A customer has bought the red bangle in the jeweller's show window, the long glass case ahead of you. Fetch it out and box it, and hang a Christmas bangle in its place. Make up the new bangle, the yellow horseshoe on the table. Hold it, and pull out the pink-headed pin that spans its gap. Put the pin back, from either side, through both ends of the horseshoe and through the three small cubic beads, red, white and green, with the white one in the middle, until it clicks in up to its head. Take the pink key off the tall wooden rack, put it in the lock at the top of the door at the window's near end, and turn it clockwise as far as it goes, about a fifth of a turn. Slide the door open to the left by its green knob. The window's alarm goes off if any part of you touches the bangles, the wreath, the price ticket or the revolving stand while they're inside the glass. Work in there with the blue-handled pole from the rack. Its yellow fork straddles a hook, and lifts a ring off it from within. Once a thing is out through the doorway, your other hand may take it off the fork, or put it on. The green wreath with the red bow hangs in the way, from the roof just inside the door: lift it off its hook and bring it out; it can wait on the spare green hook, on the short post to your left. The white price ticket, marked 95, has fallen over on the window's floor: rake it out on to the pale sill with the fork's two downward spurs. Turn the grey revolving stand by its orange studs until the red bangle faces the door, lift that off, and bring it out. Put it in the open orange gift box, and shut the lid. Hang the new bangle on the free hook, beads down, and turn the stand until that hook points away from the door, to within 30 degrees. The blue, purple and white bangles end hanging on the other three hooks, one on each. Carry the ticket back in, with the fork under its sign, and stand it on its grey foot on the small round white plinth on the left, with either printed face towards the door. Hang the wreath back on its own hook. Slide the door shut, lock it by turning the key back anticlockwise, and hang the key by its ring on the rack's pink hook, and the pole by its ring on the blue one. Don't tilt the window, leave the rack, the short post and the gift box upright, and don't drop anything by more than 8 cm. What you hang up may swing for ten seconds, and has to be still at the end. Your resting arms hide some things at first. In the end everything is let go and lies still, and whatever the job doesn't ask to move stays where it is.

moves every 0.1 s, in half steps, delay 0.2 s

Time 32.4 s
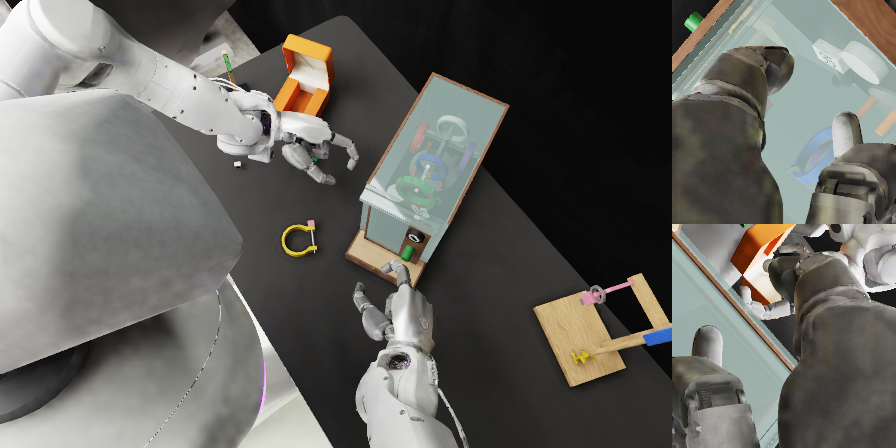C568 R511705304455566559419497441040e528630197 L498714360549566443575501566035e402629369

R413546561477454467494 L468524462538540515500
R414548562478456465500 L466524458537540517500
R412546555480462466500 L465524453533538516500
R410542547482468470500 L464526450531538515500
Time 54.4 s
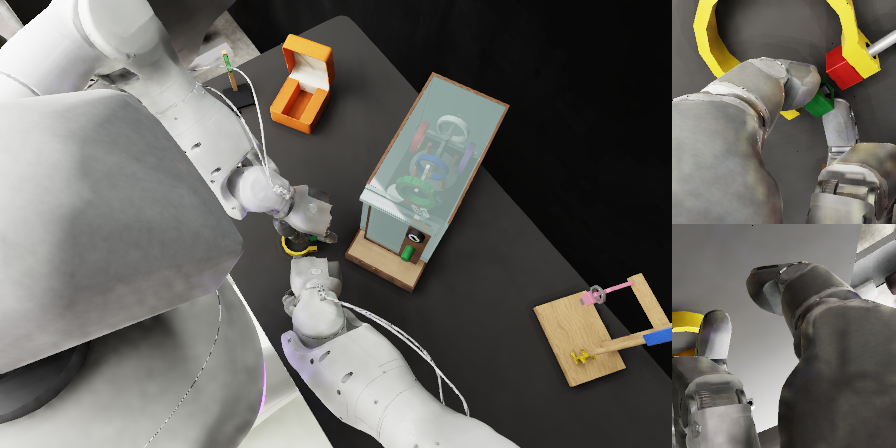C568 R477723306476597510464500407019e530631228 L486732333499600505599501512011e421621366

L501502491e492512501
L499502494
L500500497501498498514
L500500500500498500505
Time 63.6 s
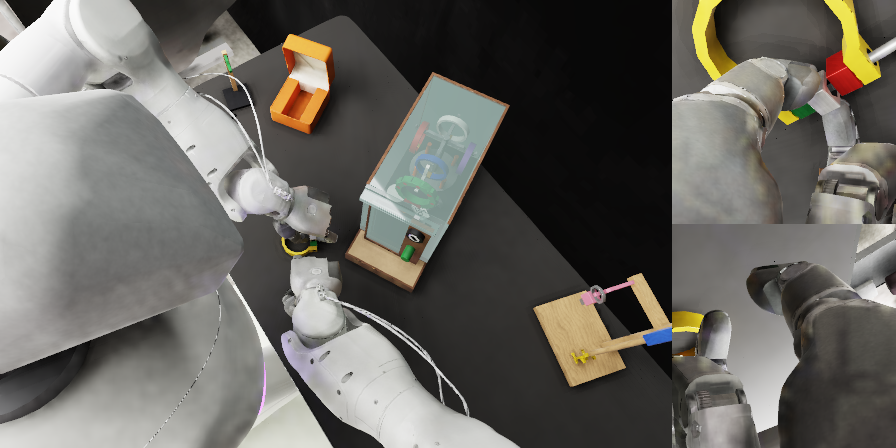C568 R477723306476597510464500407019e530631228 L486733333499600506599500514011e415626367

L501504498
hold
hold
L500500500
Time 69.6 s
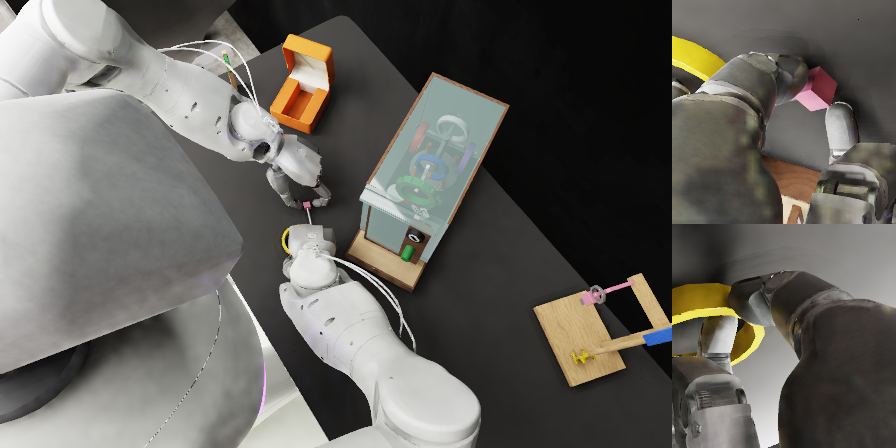C568 R474734326475596509463500407002e521642243 L483734353505596471598500519020e405629368

L500500500500500500482
L500500500500500500482
L500500500500500500492
L500500500500500500492
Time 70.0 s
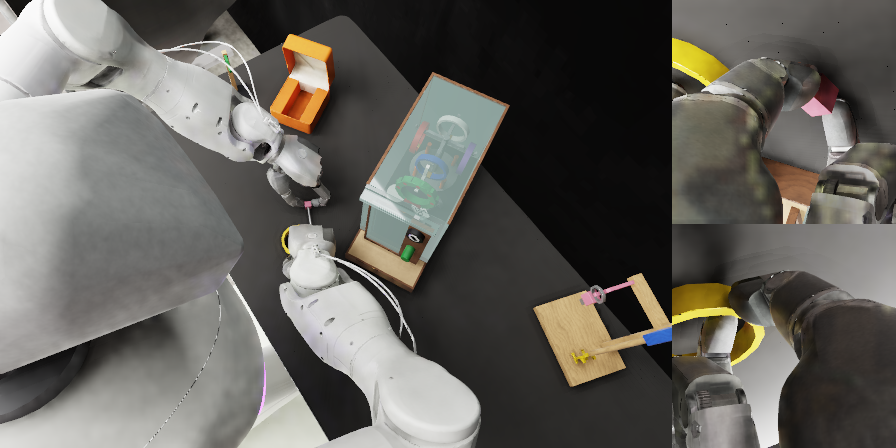C568 R474734326475596509464500407002e521642243 L483734353505596471598500519011e405629368

L500500500500500500492
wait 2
L501500496500502500492
L502498494500504500492
L501498491500506500492
L501500491500506500492
L501500496
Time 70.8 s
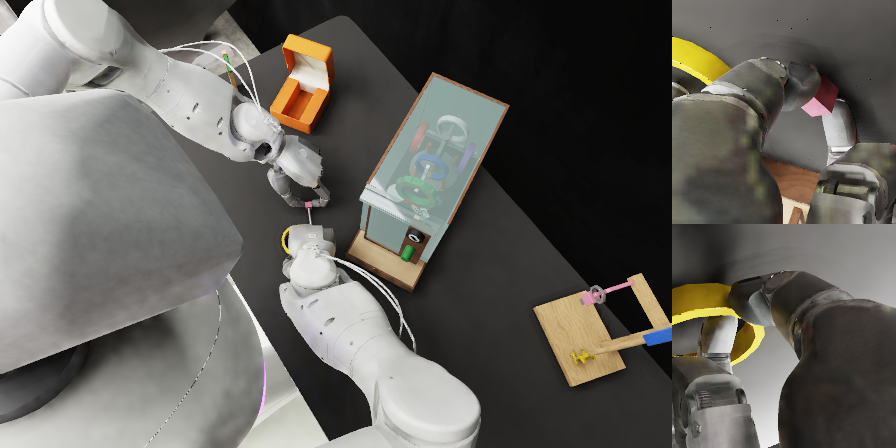C568 R474734326475596509464500407002e521642243 L483734353505596471598500517011e406629368

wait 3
L501500496
L500500493
L500500493
L500500493
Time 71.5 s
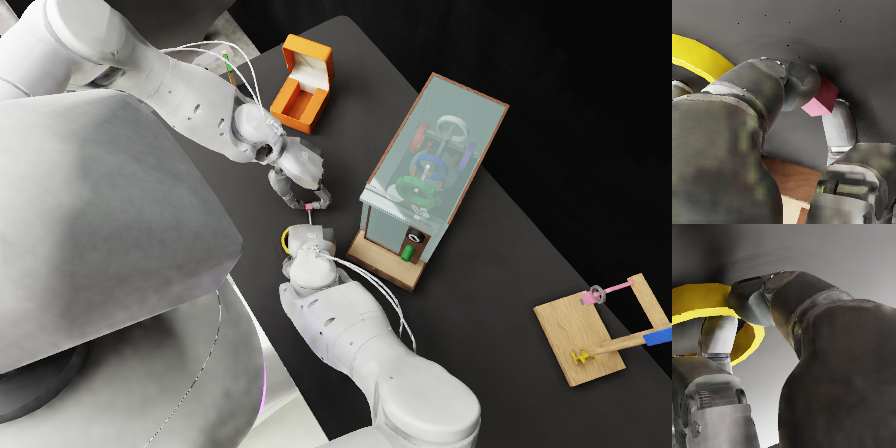C568 R474734326475596509464500407002e521642243 L483734352504596471599500515011e406629368

L500500493
L500500493
L500500493
L500500493
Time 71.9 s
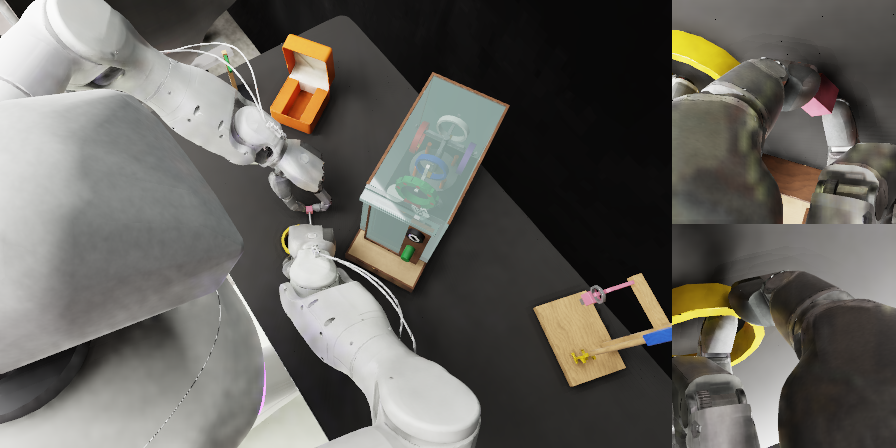C568 R474734326475596509464500407002e521642243 L483734350504596471599500515011e406629368

L500502493
L500502493
L500500493
L500500493
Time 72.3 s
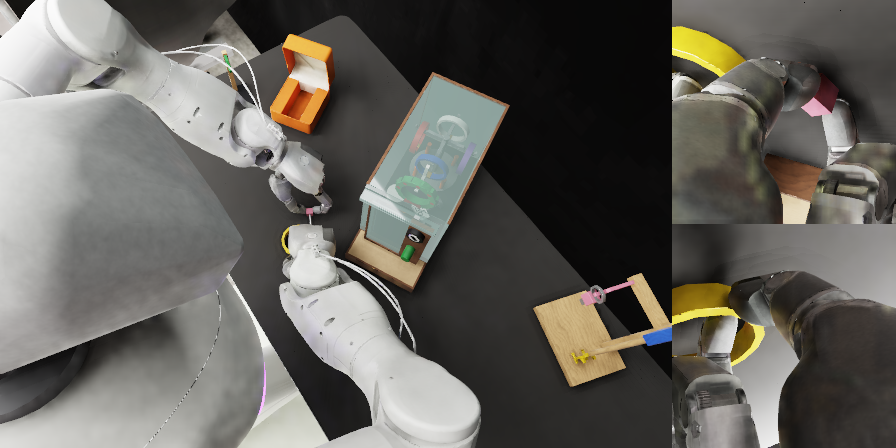C568 R474734326475596509464500407002e521642243 L484734349504596471599500515011e407629368

L500500493
L500500493
L502500494
L502500494
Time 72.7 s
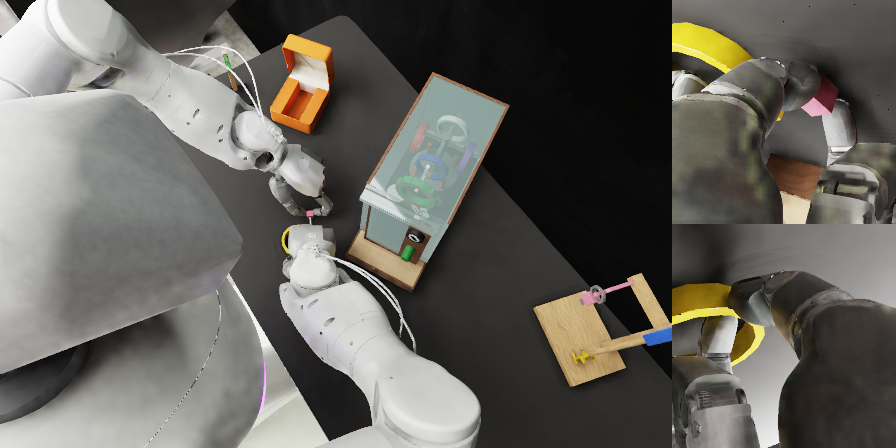C568 R474734326475596509464500407002e521642243 L484734348504596471599500515011e407629368

L500502493
L500500493
L500500493
L502500494
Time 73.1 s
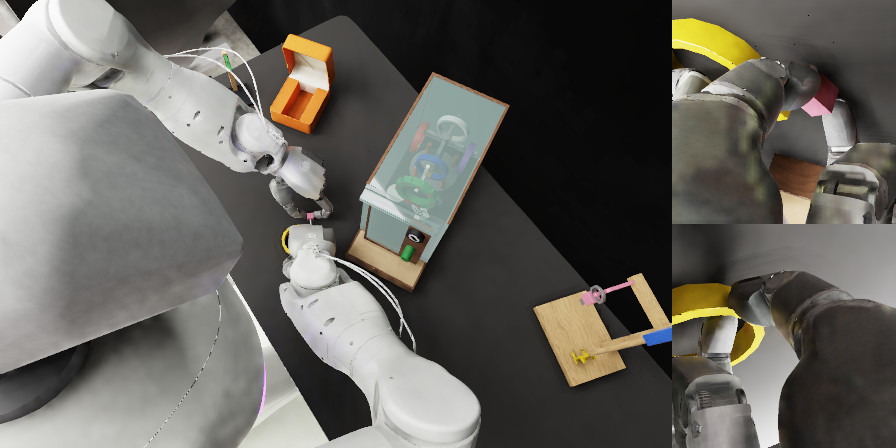C568 R474734326475596509463500407002e521642243 L484734346504596471599500515011e407629368

L501500496
hold
hold
hold
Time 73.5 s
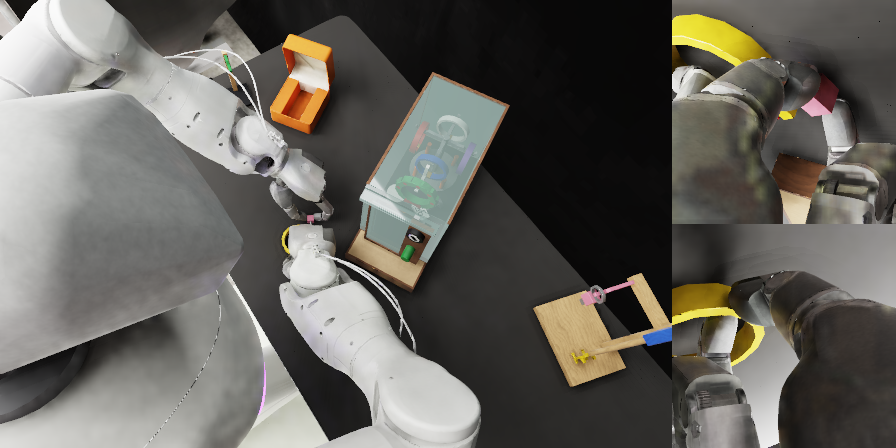C568 R474734326475596509463500407002e521642243 L484734345504596471599500515011e407629368

L500500500500500500514
L500500500500500500510
L500500500500500500505
hold
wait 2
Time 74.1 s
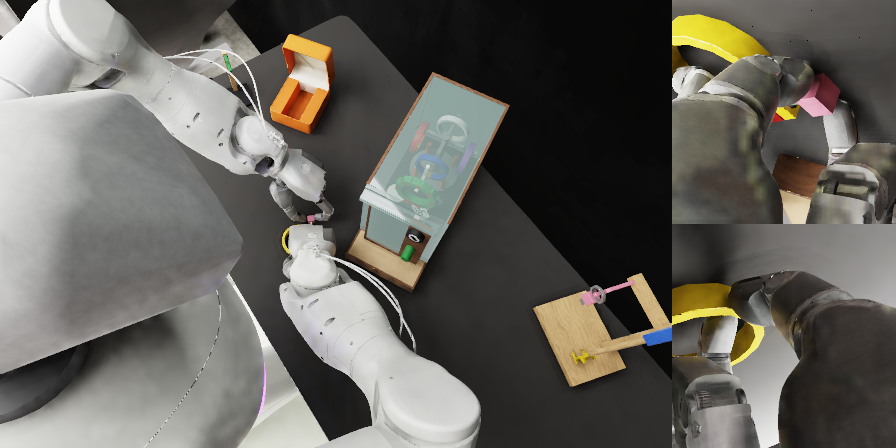C568 R474734326475596509463500407002e521642243 L484734345504596471599500515016e407629368

L499500509
L497500518503500500500
L498500520
L498500516
L499500509500500500482
L500500503500500500482
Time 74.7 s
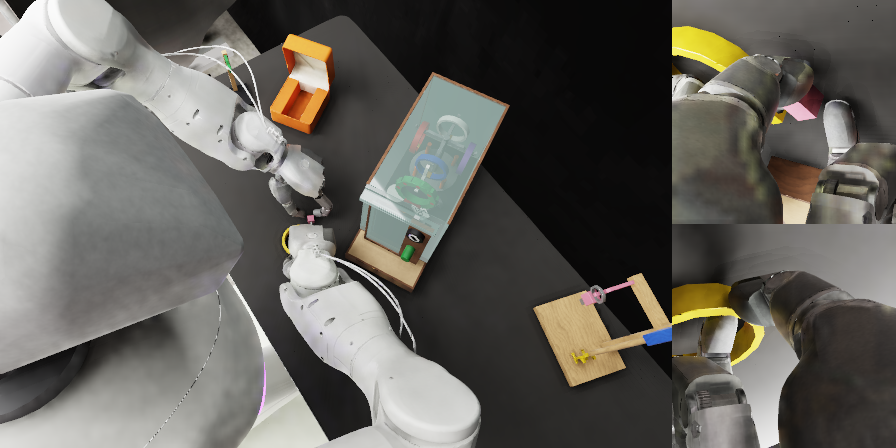C568 R474734326475596509463500407002e521642243 L484734348504596472599500515016e407629368

hold
hold
hold
L502502497
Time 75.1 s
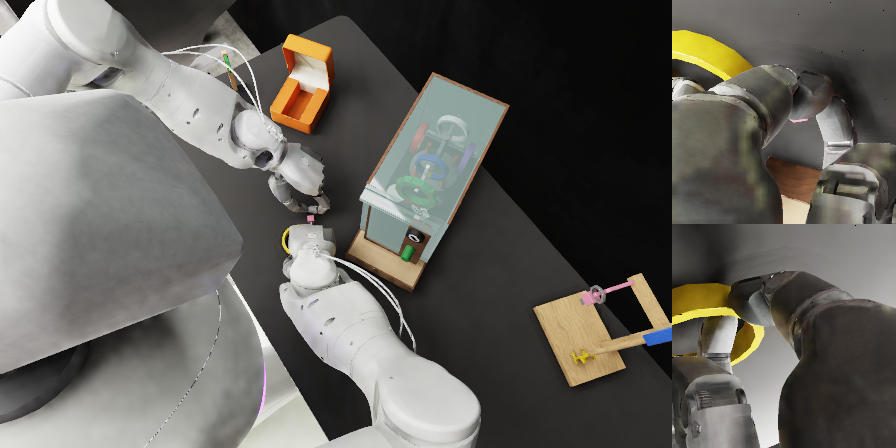C568 R474734326475596509463500407002e521642243 L483734349504596472599500515000e407629368

L502504494
L501504488
L503504485
L503502485
L502500484
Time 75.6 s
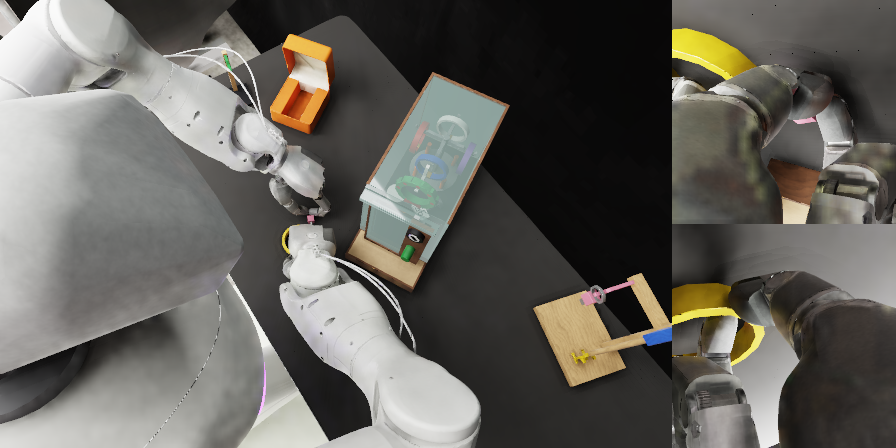C568 R474734326475596509463500407002e521642243 L484735347504596472599500515000e407629368

L502500484
L502502487
L500502490
L500500490
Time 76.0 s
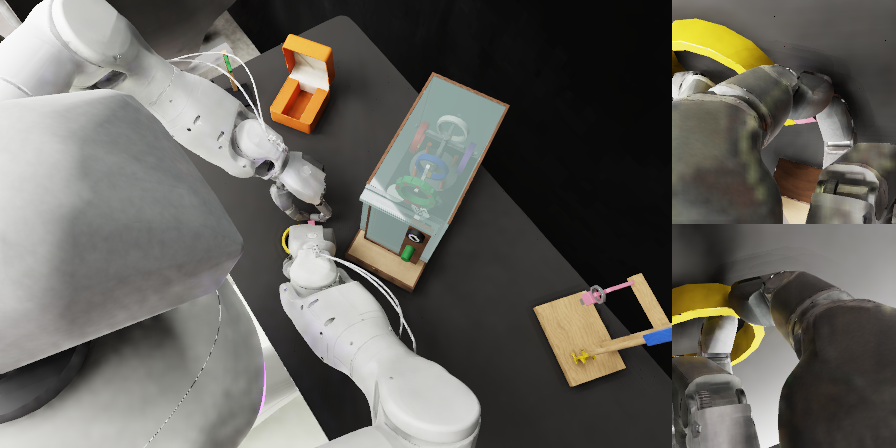C568 R474734326475596509463500407002e521642243 L484735344504596473599500515000e408629368

L499498502
L495498511
L491476506
L489456502
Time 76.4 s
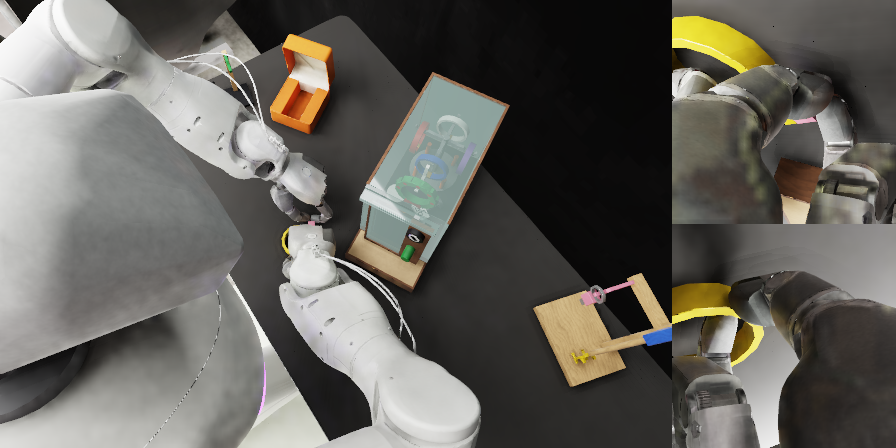C568 R474734326475596509464499407002e521642243 L485735344504596473599500515000e408629368

L493462503
L494472501
L497486500
hold
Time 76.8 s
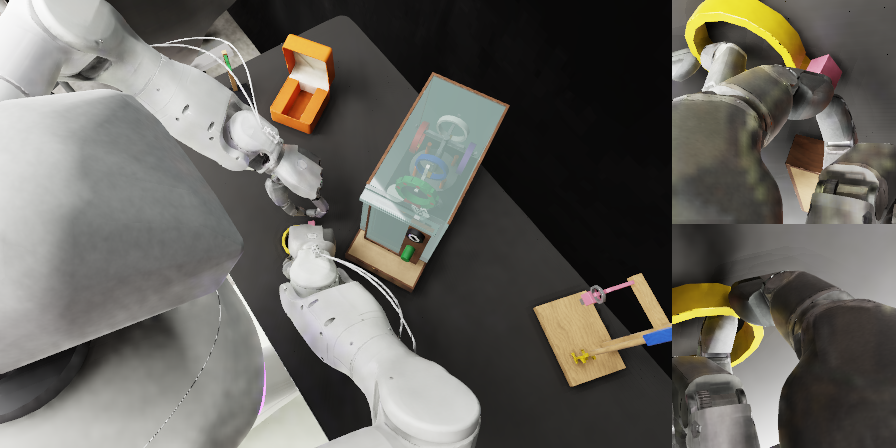C568 R474734326475596509463500407002e521642243 L482728344504596472599500515000e404625370

hold
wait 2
R500500493500492500500 L500478500
R500498486500484500500 L500456500
R501498478500478500500 L506430512504500498514
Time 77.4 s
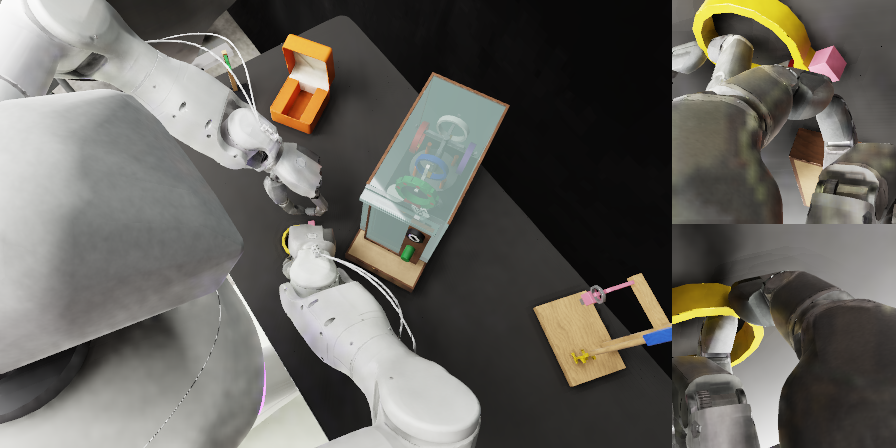C568 R474734326475596509463500407002e521642243 L482726344504596472599500515000e403624370

R501498474500472500500 L513410519505502496512
R503498472498470499500 L524400529507504493532
R503498472498470499500 L526396533511506491526
R501500474500470500500 L526394529518508488539
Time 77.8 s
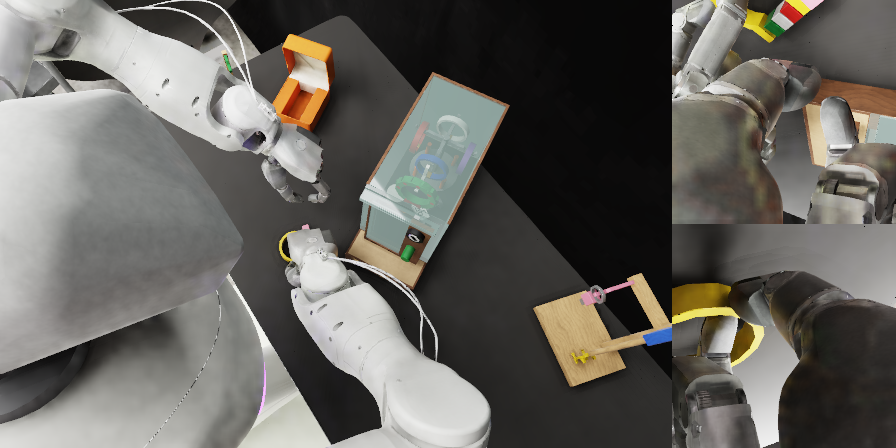C568 R474734322474596506480500402002e523639242 L483712346504596474599499514009e397616372

R501502474500470500500 L525392523521508488529
R501504474500472500500 L536396516523510489540
R502504477500472500500 L546400511526512491530
R501502481500478500500 L566422500524512500517
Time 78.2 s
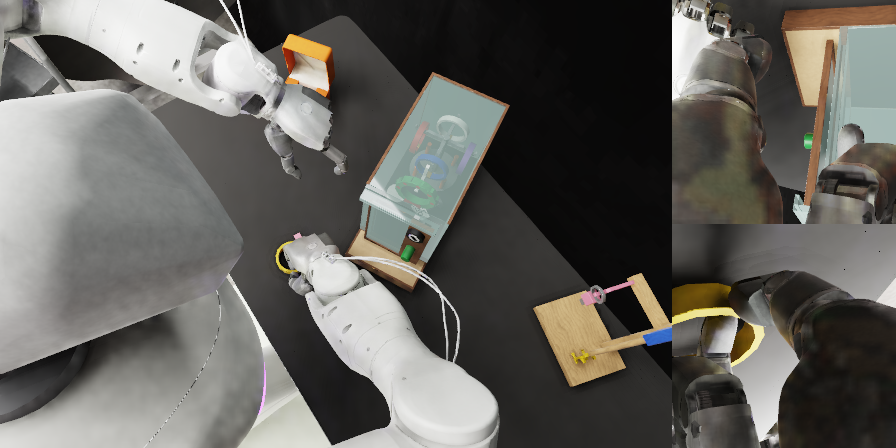C568 R474734315474597498505500400002e524635243 L490687352511599487599489506067e391605372

R499500487500486500500 L582444492525512506507
R500500493500494500514 L568468484520510507500
R500500497500498500513 L549484486513506506500
R498500499500500500515 L525494493507504505500
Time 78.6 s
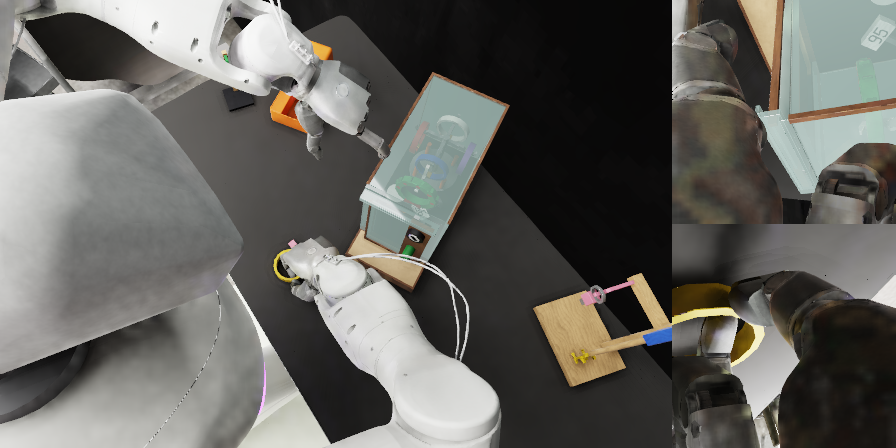C568 R475734312474597495519500402003e525634243 L504672352510599505599490495092e400598371

R500500500500500500509 L505498496
hold
hold
hold
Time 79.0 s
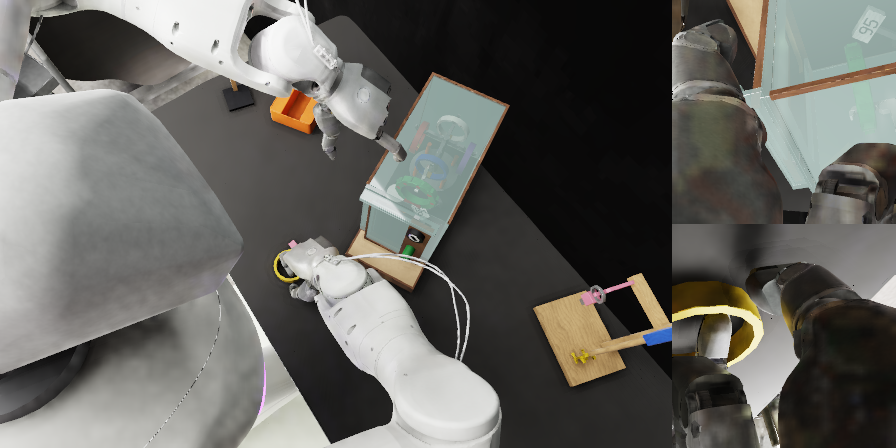C568 R475734312475597495519500402018e525634243 L508671351508599509599493493092e407596369

hold
R500484500
R500468500
R497446508498510516500
R492428514497520532500
R490422517498526545500
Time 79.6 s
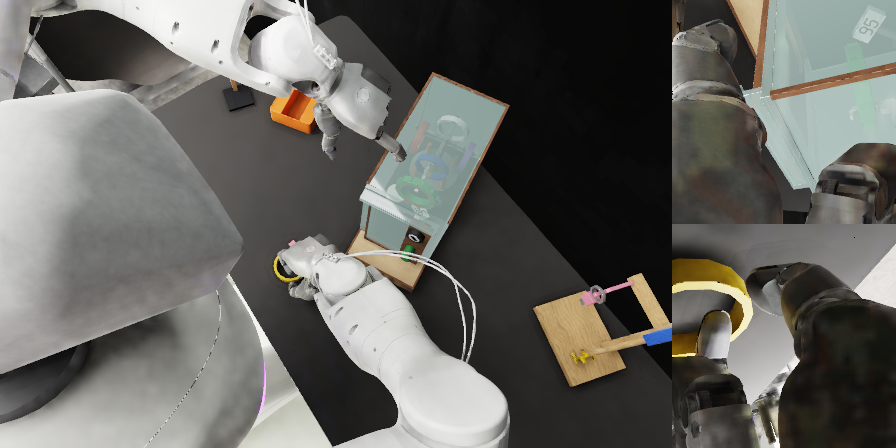C568 R474729312472596495518500402018e526632242 L508671350508599509599493493092e407596369

R488420521496532554500
R488420521493534554505
R486420520493532554505
R491420520493532554500
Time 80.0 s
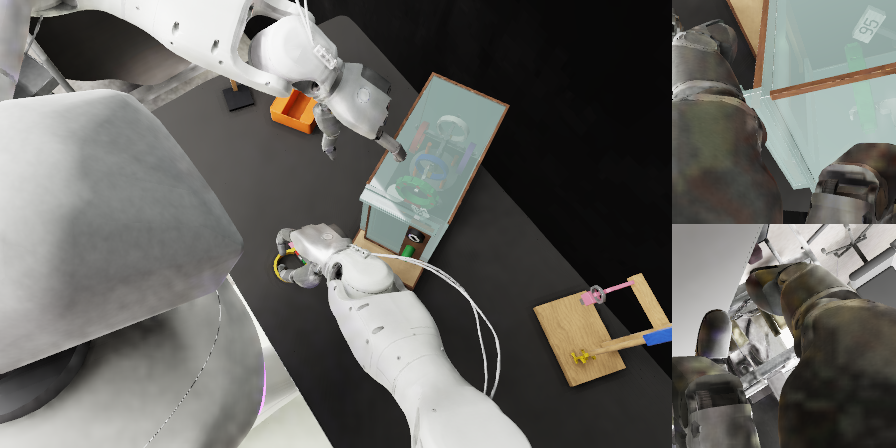C568 R471711317439580502497500400019e529632233 L508671350508599509599493493092e407596369

R497422522493532554500
R509424519493532554500
R518426516493532554500
R539430511493532554500
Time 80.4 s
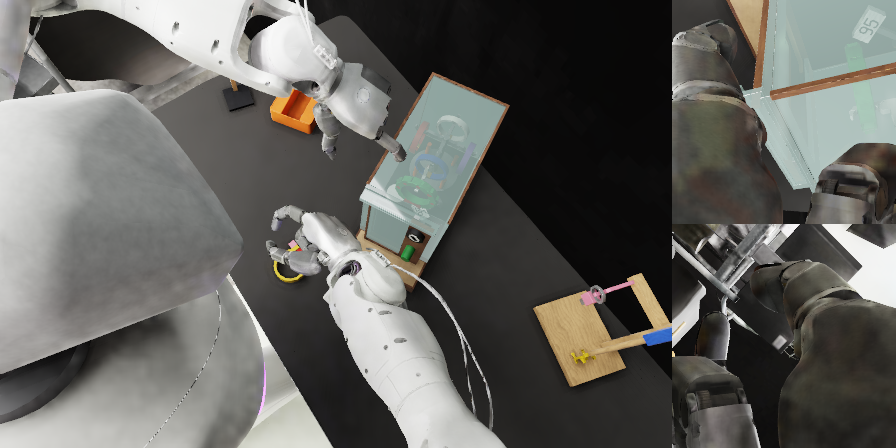C568 R470693322414548518474489404022e529635224 L508671350508599509599493493092e407596369

R557432506495530555500
R567434506495530555506
R571436507495532555506
R573438505495532555500
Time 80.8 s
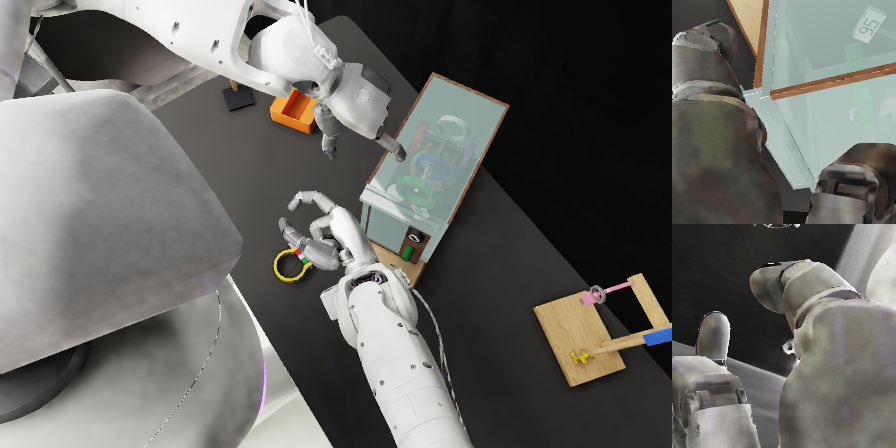C568 R479677324408510538460470413024e528638214 L508671350508599509599493493092e407596369

R573440505495530555500
R579450500498528555500e485518460
R582460495498528555500e482520460
R588474487495528558505
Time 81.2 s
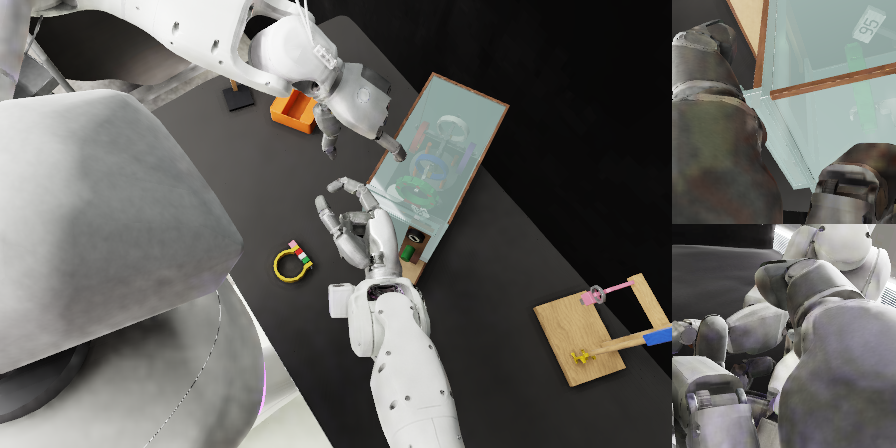C568 R494664326421479557458452423028e527639206 L508671350508599509599493493092e407596369

R592480482498526558505
R595488477501526557500
R597494474501526557500
R599498475500526559500
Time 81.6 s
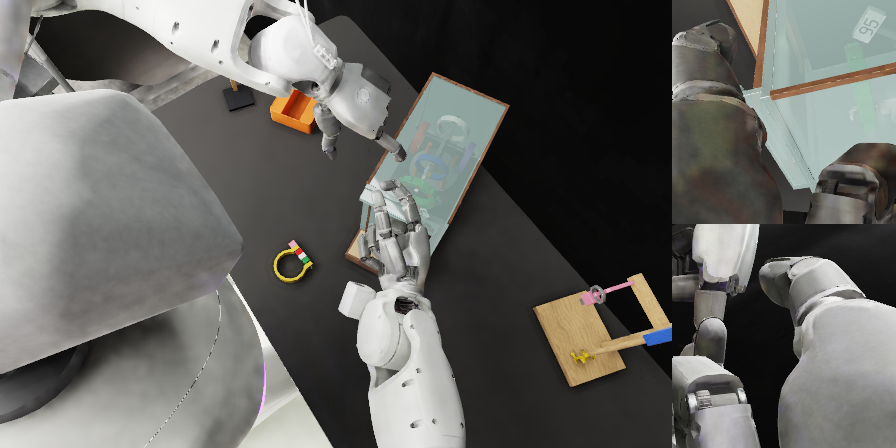C568 R516657323455448573470432433032e524642198 L508671350508599509599493493092e407596369

R599500478498526558500e486506475
R592506475500524559505e486508478
R587514471503522558505
R580528466503520558500
